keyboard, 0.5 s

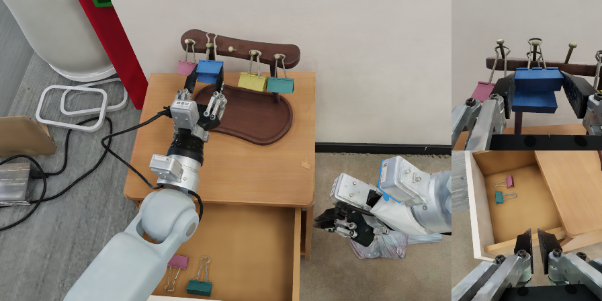R 58 730 272, -61 76 20, 32 1 95, 9. L -124 676 575, 25 -18 95, 96 -8 -27, 50. Camera 1285, -12 86 50, 99 13 0

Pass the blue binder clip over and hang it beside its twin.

R> r1 s1 x1 L> a1 f9 s9 x13
